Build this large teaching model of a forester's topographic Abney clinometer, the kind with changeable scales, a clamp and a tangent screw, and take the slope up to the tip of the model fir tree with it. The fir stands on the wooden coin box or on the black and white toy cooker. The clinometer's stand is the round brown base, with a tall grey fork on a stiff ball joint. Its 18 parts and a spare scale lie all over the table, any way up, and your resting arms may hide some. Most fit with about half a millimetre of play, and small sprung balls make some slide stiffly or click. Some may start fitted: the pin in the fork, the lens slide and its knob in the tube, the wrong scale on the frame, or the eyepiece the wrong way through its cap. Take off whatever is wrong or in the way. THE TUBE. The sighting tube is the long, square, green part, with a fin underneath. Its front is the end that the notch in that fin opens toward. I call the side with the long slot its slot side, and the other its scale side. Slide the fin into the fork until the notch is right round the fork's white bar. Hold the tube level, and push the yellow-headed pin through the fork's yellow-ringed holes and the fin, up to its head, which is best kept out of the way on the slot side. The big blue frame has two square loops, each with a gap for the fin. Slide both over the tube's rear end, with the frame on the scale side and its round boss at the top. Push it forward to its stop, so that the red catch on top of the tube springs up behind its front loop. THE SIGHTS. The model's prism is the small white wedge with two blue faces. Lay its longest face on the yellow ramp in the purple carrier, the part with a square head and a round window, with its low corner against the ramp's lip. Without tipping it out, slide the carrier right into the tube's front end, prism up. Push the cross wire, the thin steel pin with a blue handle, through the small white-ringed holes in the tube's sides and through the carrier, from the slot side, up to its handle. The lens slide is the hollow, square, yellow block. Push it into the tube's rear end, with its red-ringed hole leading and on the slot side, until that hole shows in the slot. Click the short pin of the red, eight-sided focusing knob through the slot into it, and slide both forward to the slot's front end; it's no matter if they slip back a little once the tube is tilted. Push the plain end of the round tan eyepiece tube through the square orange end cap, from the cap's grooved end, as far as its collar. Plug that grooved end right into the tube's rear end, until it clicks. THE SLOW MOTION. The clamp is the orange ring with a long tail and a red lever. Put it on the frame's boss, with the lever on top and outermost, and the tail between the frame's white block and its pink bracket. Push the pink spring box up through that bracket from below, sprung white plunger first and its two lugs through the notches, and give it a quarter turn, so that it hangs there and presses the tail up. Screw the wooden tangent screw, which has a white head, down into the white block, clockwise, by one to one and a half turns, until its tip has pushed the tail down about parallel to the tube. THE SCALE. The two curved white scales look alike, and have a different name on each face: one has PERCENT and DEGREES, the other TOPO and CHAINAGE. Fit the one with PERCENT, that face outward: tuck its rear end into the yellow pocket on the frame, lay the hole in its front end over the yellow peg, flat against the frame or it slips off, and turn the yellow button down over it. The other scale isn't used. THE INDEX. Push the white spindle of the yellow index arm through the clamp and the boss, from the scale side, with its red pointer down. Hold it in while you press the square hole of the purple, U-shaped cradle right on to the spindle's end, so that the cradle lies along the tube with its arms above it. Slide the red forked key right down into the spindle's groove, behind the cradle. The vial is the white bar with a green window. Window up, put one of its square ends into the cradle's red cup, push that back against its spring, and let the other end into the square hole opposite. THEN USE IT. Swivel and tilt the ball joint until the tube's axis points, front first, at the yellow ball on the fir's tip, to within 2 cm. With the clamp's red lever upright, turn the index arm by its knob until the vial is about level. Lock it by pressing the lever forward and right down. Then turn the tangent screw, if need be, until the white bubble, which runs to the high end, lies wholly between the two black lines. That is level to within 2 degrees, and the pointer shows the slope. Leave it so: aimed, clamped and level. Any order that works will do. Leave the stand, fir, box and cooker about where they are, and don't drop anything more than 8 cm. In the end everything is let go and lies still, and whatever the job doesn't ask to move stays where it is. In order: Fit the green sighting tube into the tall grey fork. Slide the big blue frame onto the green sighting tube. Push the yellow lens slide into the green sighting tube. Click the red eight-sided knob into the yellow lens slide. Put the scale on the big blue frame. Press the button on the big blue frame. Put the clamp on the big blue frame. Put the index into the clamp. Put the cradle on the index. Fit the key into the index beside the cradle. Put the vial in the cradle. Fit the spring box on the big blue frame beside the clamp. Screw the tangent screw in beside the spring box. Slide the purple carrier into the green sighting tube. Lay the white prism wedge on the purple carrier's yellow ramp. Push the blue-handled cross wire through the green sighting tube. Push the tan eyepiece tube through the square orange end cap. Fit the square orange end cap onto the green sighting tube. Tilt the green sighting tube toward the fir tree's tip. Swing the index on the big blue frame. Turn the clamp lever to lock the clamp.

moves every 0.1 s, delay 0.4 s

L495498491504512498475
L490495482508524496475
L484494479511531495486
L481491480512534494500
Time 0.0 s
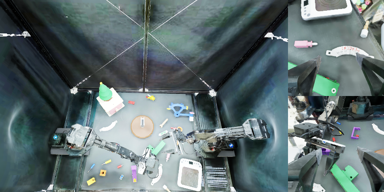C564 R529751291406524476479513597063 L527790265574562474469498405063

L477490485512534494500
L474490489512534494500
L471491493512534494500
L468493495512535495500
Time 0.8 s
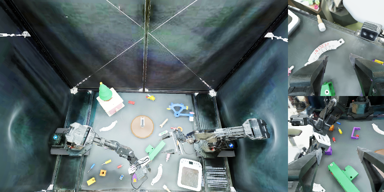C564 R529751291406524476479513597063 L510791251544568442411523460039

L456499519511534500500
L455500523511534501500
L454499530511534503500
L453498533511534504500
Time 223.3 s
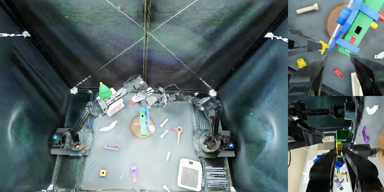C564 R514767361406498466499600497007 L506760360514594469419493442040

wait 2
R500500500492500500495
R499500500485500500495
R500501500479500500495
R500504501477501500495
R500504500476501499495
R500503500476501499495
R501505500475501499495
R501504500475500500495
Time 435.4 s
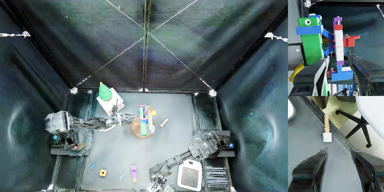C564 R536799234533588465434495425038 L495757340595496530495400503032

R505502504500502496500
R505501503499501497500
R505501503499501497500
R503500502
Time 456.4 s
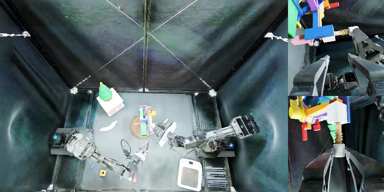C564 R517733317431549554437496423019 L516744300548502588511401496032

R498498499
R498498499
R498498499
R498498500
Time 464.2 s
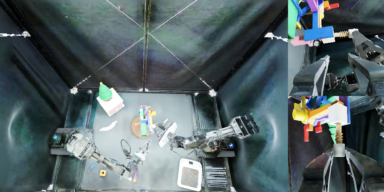C564 R518733316434553553437498423019 L516744300548502588511401496032

R501499503
R500499503
R501499503
R500499503
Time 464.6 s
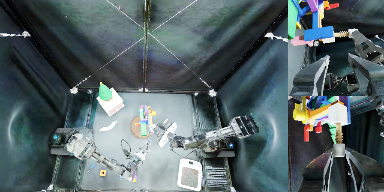C564 R518733316435554553436498423019 L516744300548502588511401496032

R500499503
R500499502
R501499502
R501499502
hold
R500500502
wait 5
R500498500
R499496499
R500496499499499499490
R499496499
R499496499498499499490
R498495497498499499490
R498495497498499499490
R498495496498498499490
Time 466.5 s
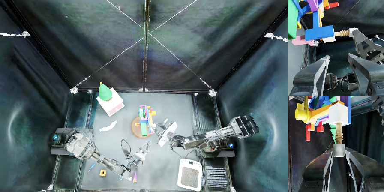C564 R518733317436555554435499424019 L516744300548502588511401496032

R498495496
R498495496
R497495495
R498495495
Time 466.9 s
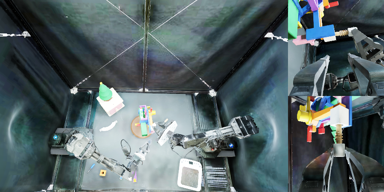C564 R518733318438559552436500423019 L516744300548502588511401496032

R498495495
R498494495
R498496496
R498496495
R498496495
R499497496
R499498497
R499498496
R499498497
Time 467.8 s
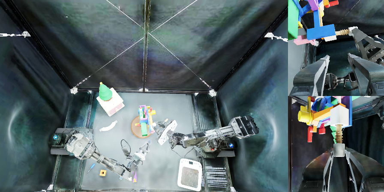C564 R518733318438559552436500423019 L516744300548502588511401496032

R499498497
R499499497
R499499498
R500499498
R500498498
hold
R501504504
R502506505
R502506504
R501505504
R501506503
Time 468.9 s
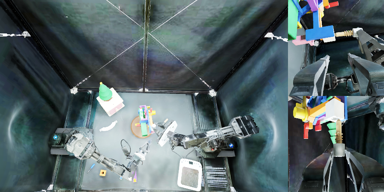C564 R518731316436558550438499422019 L516744300548502588511401496032

R501504502
R501505500
R501504500
R500503500
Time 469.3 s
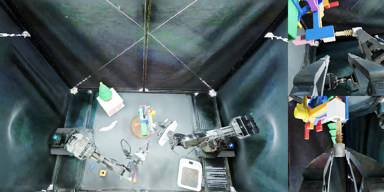C564 R518731317436558551437498423019 L516744300548502588511401496032

R500502500
hold
hold
hold
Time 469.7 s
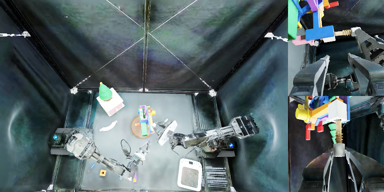C564 R518732317437558551437499423019 L516744300548502588511401496032

hold
R499497500
R499495500
R500495501499499499490
R500494502
R501493503498499499490
R500492503498499499490
R500491504497499499490
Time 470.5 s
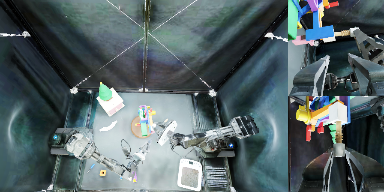C564 R518733317438560551437500422019 L516744300548502588511401496032

R501491504497499500490
R501492504
R501493504
R502493504
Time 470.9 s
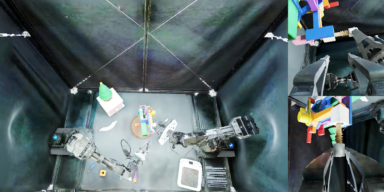C564 R519733318439563548438501421019 L516744300548502588511401496032

R501493503
R501493503
R502493504
R502493503
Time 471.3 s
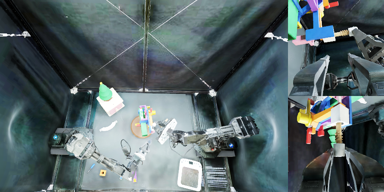C564 R518733318439564547439500421019 L516744300548502588511401496032

R501494503
R501493503
R501494503
R501495503
R501496503
hold
R499502498
R498502497
R499501498
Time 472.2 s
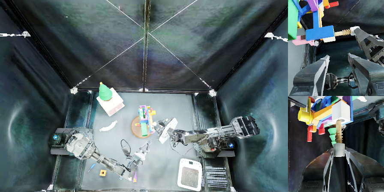C564 R519731319439563547438499421019 L516744300548502588511401496032

R498501498
R498502498
R499503498
R499501498
R499502498
R499501498
R499501499
R500501499
hold
R500499499
R500497500
R500497499
R499496497500499500490
R499497496
R499496495500498501490
R499497496
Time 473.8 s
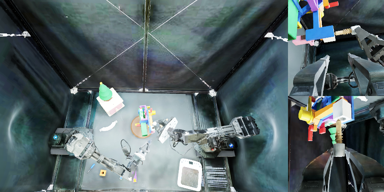C564 R519731319439564547438499421019 L516744300548502588511401496032

R500497499
R500497499
R500497500
R501497499
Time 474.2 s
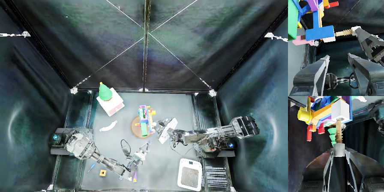C564 R519731318439564546439499421019 L516744300548502588511401496032

R500497500
R501497500
R501497500
R500498500
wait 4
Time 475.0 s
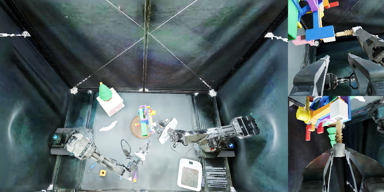C564 R519731318438564546440499420019 L516744300548502588511401496032

hold
R501502500
R501503501
R501505500
R502507500
R502509501
R502510501
R502510501
R502511501
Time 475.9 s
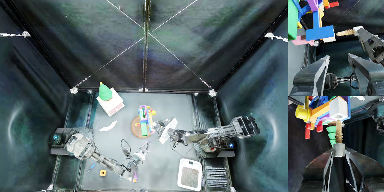C564 R518730317437563546440498420019 L516744300548502588511401496032

R502510501
R502509501
R502511501
R501512500
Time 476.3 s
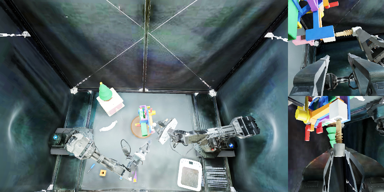C564 R518731317437563546440498420019 L516744300548502588511401496032

R502512500
R501512500
R502511501
R502510500
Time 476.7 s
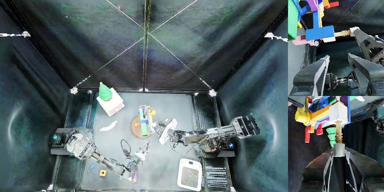C564 R518733317437563546440498420019 L516744300548502588511401496032

R502509501
R502508501
R502508501
R502508501
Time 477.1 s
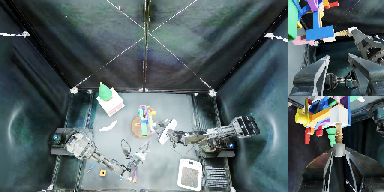C564 R518734317437562546440498420019 L516744300548502588511401496032

R501506500
R501505501
R501504501
R501504500
R500502500
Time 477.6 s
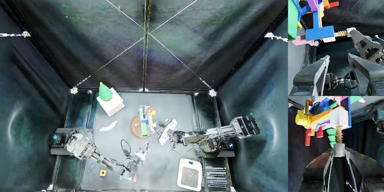C564 R519735317437563546440498420019 L516744300548502588511401496032

R500502500
R500502500
R500502501
hold
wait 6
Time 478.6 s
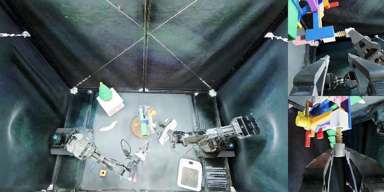C564 R519735317437563546440499420019 L516744300548502588511401496032

hold
R500502500
R500503499
R501504500
R501505499
R501505500
R501505500
R500506500
R500506501
R500505500
R500504500
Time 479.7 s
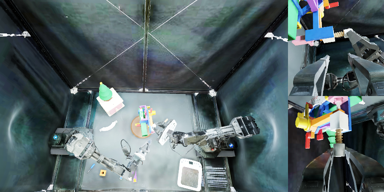C564 R519737317437563546440498420019 L516744300548502588511401496032

R500505500
R500504501
R500504500
R500504500
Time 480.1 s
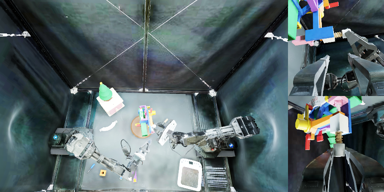C564 R519737317437563546440499420019 L516744300548502588511401496032

R500504500
R500504501
R500504500
R500503500
R501503501
R501503500
R500503501
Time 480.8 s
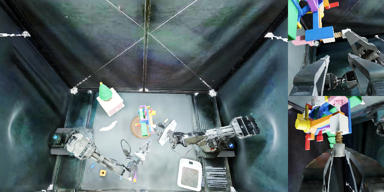C564 R518738317437562546440498420019 L516744300548502588511401496032

R501502501
R501503501
R501502501
R501503501
R501502501
R501502501
R500503500
hold
R501502501
R501502501
hold
R501502501
R501502501500501499518 L508505500501498505500
R501501501500501500518 L517511500503495510500
R507494496500500500514 L521514500503494512500
R511481491 L520516503503493512500
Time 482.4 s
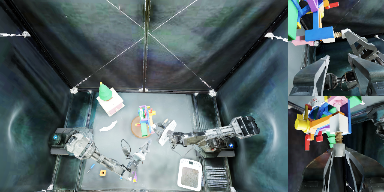C564 R518738317437563546440498420019 L516744300548502588511401496032

R516473489500500501500 L513511504501495508500
R518469488499500501500 L507506503500498503500
R518467496495504497500 L503502502
R518467504491507493500 L503502501
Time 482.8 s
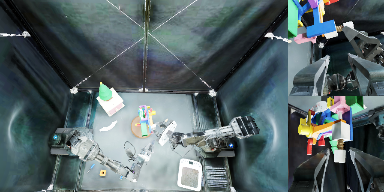C564 R521740317440565547439500421036 L521747299543504590524403493032

R518468505489507490500 L502502501
R519471505487506489500 L502502501
R515474499486503489500 L502501502
R512475495486501489500 L501500502
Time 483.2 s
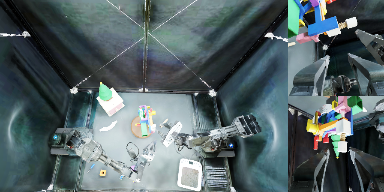C564 R528733314447572545436501423036 L522748300541505591527404493032

R498482495486500488500
R486489497487499487500
R478495499487498486500
R477497501487497487500
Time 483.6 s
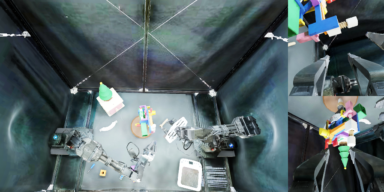C564 R535727315464586535432502427036 L522749300541506591527404494032

R484496501492498493500
R486496502493498495500
R485495501492496496500
R486496503492497495500
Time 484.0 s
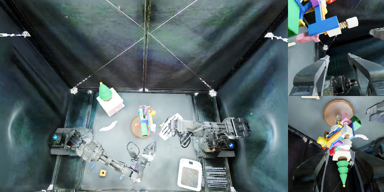C564 R529728314482596520434504425036 L523749300541506591527404494032

R490494504494498498500
R493494502495498499500
R493493502496497500500
R493494503496497500500
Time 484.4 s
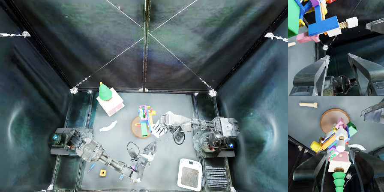C564 R524730314492599510437503422036 L523749300541506591527404494032

R493493504496498500500
R493494504495498499500
R494493503496498500500
R497491501498498502500
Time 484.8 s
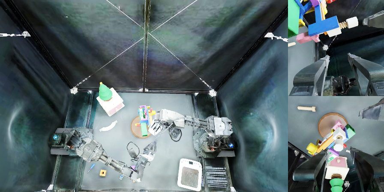C564 R522731315497600504439501420036 L523749300541506591527404494032

R499490501500499503500
R500489500500499503500
R500490500500499503500
R500490501500500503500
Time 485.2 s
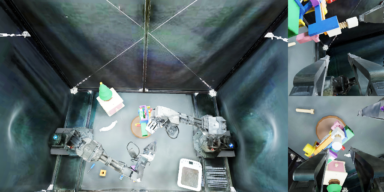C564 R520732316501600499441499419036 L523749300541506591527404494032

R500492501
R501493501
R501496500
R501496500
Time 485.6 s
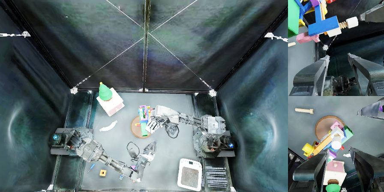C564 R520731316500600498442499419036 L523749300541506591527404494032

R501497499
R501497500
R501498500
hold
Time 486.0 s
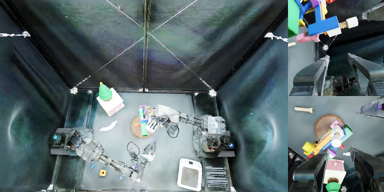C564 R519730316499600498441498419036 L523749300541506591527404494032

hold
hold
hold
R501508501499498503500
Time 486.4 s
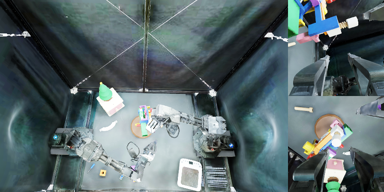C564 R520730316498600499441498419036 L523749300541506591527404494032

R501514503499497505500
R501516504498497505500
R501517502
R501516500
R501515499
R500514499
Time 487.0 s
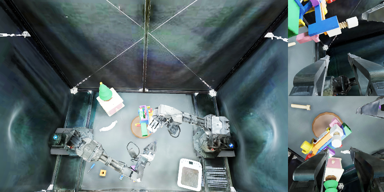C564 R520732316492600497444493417036 L523749300541506591527404494032

R500513499
R500514499
R500513499
R501510499
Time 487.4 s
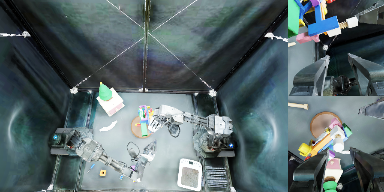C564 R520735317491600497444492417036 L523749300541506591527404494032

R501507498
R501505499
R501504499
R501505499500500499494
